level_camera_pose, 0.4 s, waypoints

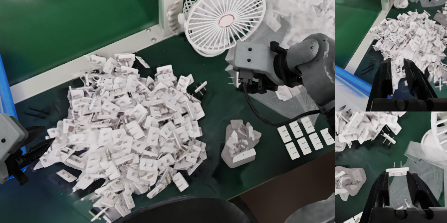R 144 682 239, -52 85 6, 14 1 99, 27. L -207 614 117, 56 62 56, 71 -1 -70, 21. Camera 737, 0 97 25, 100 0 0
R536671310448585506514501599027 L448654279556562556571499430021

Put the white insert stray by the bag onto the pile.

R509664306447585502506502600020 L448653279556561556571499430020
